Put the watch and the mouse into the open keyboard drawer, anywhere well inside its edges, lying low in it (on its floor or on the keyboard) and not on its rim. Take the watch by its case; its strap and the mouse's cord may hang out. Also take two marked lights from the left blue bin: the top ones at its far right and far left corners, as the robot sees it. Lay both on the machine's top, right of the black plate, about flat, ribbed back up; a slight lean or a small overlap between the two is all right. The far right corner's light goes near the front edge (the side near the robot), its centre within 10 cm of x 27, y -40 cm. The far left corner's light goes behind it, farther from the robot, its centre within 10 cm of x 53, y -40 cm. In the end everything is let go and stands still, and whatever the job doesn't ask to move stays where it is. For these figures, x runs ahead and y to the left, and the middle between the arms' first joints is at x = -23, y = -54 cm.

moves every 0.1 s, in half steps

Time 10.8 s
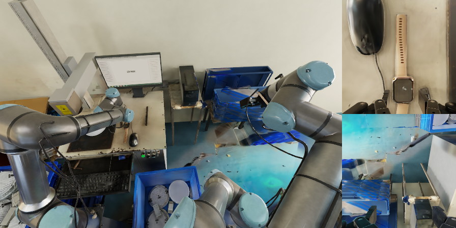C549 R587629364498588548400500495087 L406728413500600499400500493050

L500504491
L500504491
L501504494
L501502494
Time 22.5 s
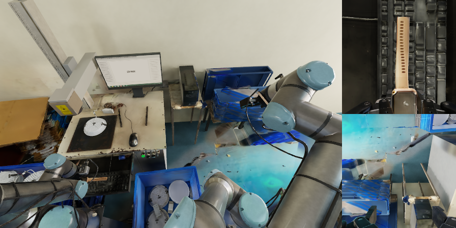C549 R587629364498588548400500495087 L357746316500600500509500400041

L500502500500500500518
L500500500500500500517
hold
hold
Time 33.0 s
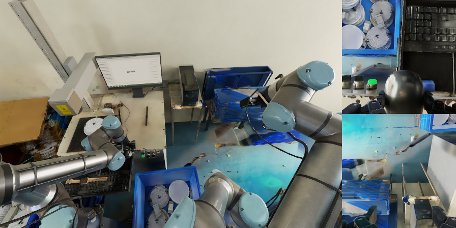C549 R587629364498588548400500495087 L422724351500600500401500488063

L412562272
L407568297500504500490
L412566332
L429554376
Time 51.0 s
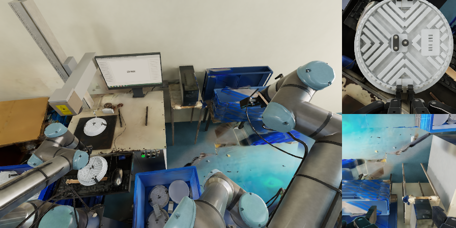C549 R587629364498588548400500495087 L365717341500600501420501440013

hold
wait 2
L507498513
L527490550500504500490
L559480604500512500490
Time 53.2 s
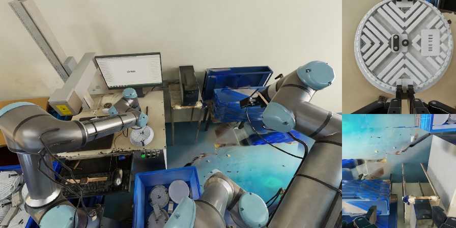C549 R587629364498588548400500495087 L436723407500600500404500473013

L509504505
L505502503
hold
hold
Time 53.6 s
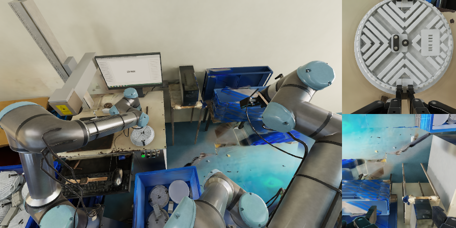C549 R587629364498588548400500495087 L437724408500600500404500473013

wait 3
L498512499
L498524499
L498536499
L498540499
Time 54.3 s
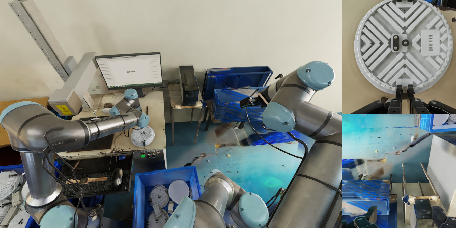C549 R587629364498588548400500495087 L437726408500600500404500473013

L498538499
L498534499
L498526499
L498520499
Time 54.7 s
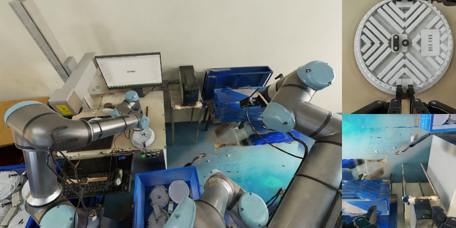C549 R587629364498588548400500495087 L437730408500600500404500474013

L498514499500500500517
L498508499500500500517
L498506499500500500517
L498504499500500500517
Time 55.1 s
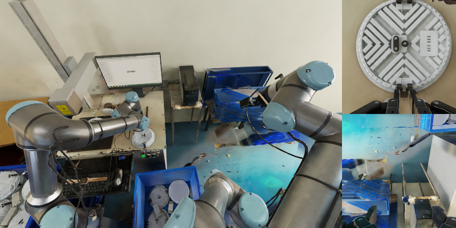C549 R587629364498588548400500495087 L437731408500600500404500474025

L498504499500500500511
hold
hold
hold
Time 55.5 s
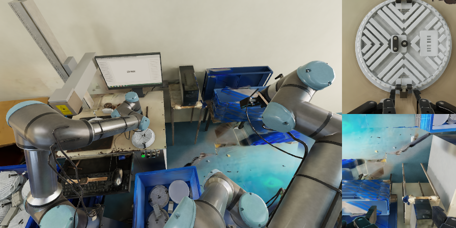C549 R587629364498588548400500495087 L437731407500600500404500474030

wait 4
L500486500
L500474500
L500462500
L501452503
L501458503
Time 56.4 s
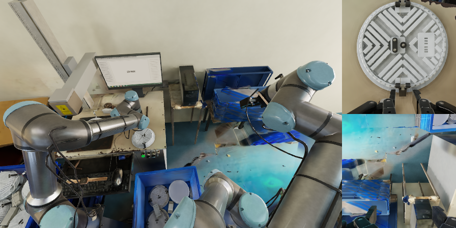C549 R587629364498588548400500495087 L436728407500600499404500474030

L501456503
L501454503
L502450501
L502448501
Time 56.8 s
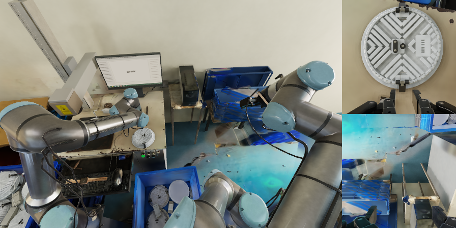C549 R587629364498588548400500495087 L436724407500600499404500474030

L502452501
L502464501
L502474501
L502484501
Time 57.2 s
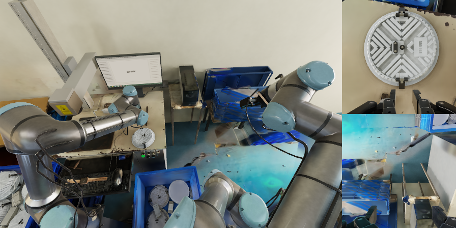C549 R587629364498588548400500495087 L436719407500600499404500474030

L501490503
L501492503
L501494503
L502494501
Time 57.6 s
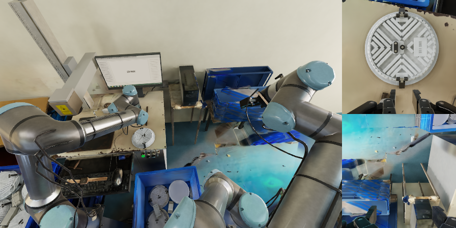C549 R587629364498588548400500495087 L436719407500600500404500474030

L502496501
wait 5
L493500496
L476494486500506500500
L445486472500514500500
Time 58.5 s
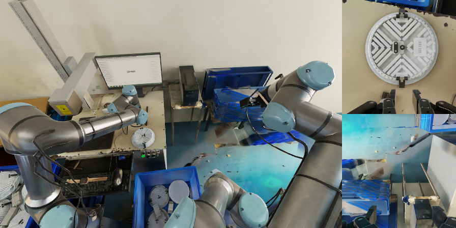C549 R587629364498588548400500495087 L436718407500600500403500474030

L409476449500522500500
L375470428500532500500
L344466402500540500500
L321466378500548500500
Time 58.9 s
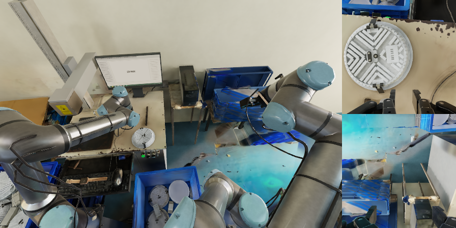C549 R587629364498588548400500495087 L422714399500600500401500486030

L305468353500554500500
L298476333500558500500
L344486365500546500500
L347494351500548500500
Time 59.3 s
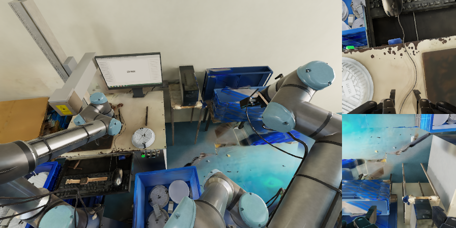C549 R587629364498588548400500495087 L400711382500600500400500508030

L351504339500550500500
L346512320500554500500
L346522307500556500500
L358532307500554500500
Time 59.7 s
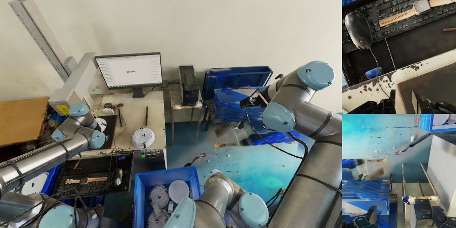C549 R587629364498588548400500495087 L382711362500600500404500529030

L376538316500550500500
L397540335500544500500
L420536364500536500500
L444530398500526500500
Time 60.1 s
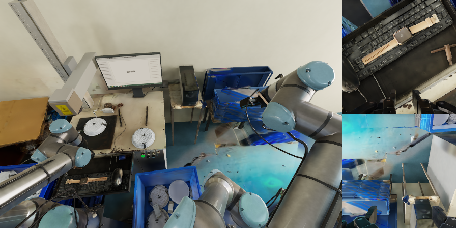C549 R587629364498588548400500495087 L369715342501600500411500547030

L465520435500518500500
L480514462500510500500
L488508480
L494504490
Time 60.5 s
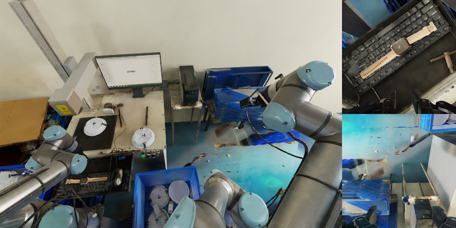C549 R587629364498588548400500495087 L366717336501600500414500551030

L497502494
L497502496
hold
hold
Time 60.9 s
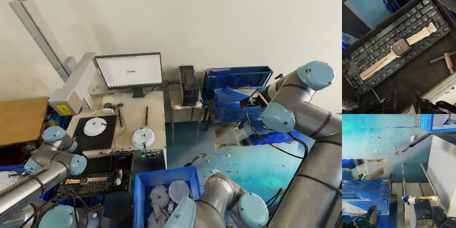C549 R587629364498588548400500495087 L365717335501600500414500552030

hold
L498500503
L487496511500502500500
L470492525500504500500
L449486543500508500500
L422482557500510500500
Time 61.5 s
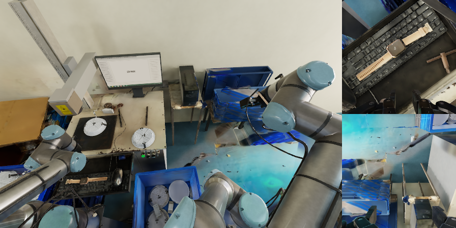C549 R587629364498588548400500495087 L362717338501600500415501553030

L394480571500512500500
L362480579502514501500
L328482583502518501500
L296488579502520501500
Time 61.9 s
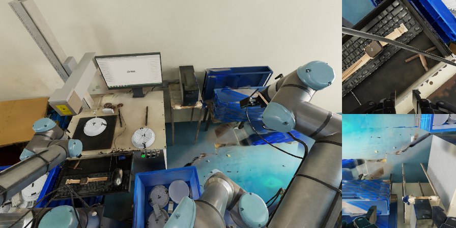C549 R587629364498588548400500495087 L347715346500600500419500558030

L263498567500520500500
L235508552500522500500
L289510534500516500500
L273518513500518500500
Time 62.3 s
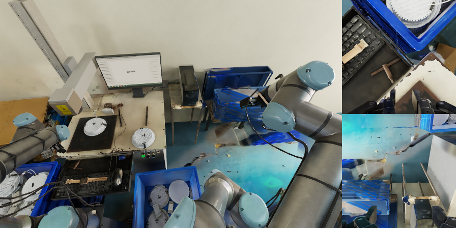C549 R587629364498588548400500495087 L319715353500600500424500565030

L255528492500518500500
L227538467500520500500
L279532466500516500500
L270540445500516500500
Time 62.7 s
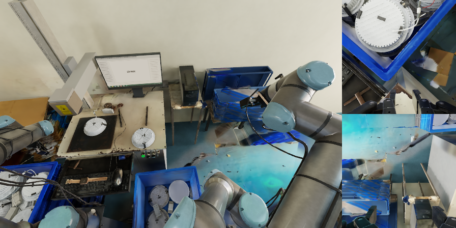C549 R587629364498588548400500495087 L290718351500600500429500570030

L268548424500516500500
L257556402500516500500
L309546416500512500500
L315548404500512500500
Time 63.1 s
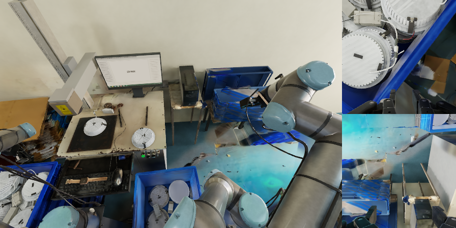C549 R587629364498588548400500495087 L264724342501600500433500574030

L332548399500512500500
L343548396500512500500
L362544403500510500500
L394534423500508500500
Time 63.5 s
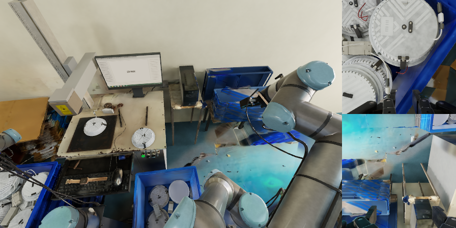C549 R587629364498588548400500495087 L245730330501600500437501578030

L431524448
L459514470
L478508486
L490504494
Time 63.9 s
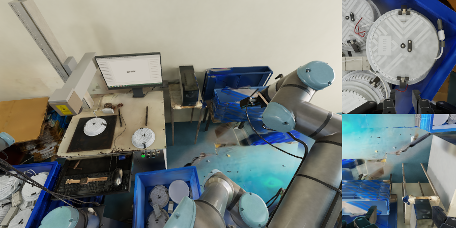C549 R587629364498588548400500495087 L239732325501600500438501579030

L494502499
hold
hold
hold
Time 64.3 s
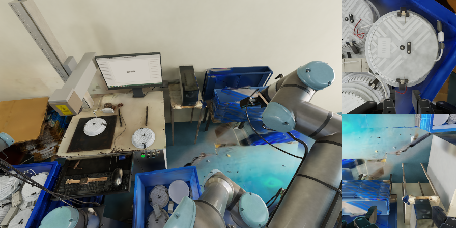C549 R587629364498588548400500495087 L238732325501600500438500579030

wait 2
L505510503
L507522504
L510534503500502500500
L508534502
L506538501
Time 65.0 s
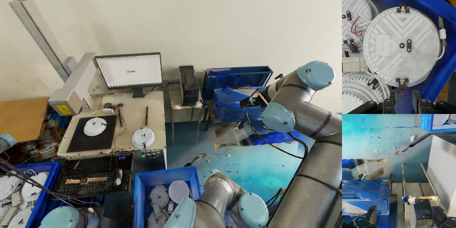C549 R587629364498588548400500495087 L239735325500600500439500579030

L504542500
L503546499
L503548499
L503540499
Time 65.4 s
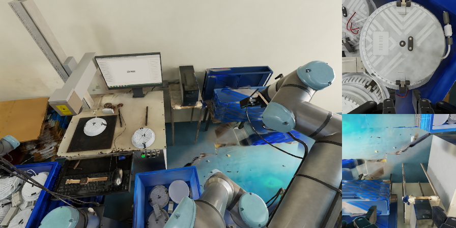C549 R587629364498588548400500495087 L239740325500600500439500579030

L501534498
L499530497
L497524496
L497520496
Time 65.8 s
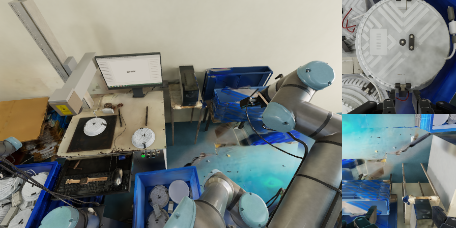C549 R587629364498588548400500495087 L239743325500600500439500579030

L497514496
L497508496
L499504497500502500470
L499500497500502500470
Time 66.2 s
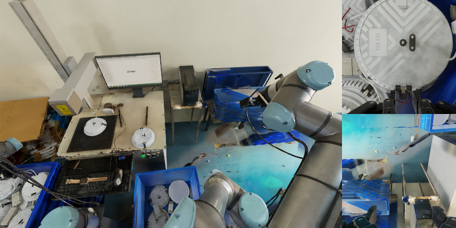C549 R587629364498588548400500495087 L239745325501600500439500579030

L499500497500500500470
L501498498
L500486500500500500483
L500474500500500500487
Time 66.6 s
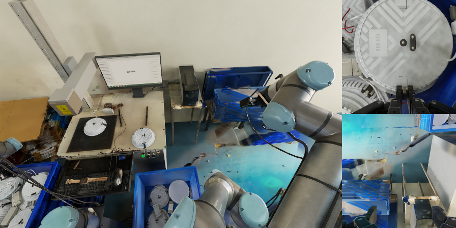C549 R587629364498588548400500495087 L239745325501600500439501580013

L500464500500500500487
L499452502502500501488
L499448502
L499446502
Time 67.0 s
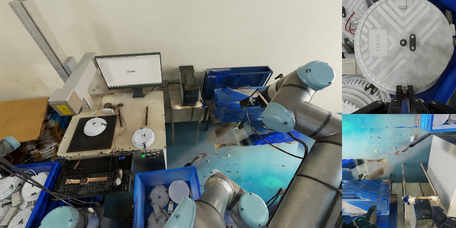C549 R587629364498588548400500495087 L239740325501600500439501580013

L499450502
L499448502
L499448502
L499446502
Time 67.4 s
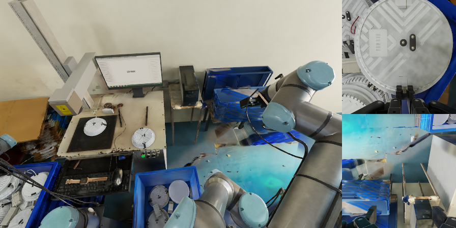C549 R587629364498588548400500495087 L239735325501600500439500580013

L499446502
L499446502
L499446502
L499448502
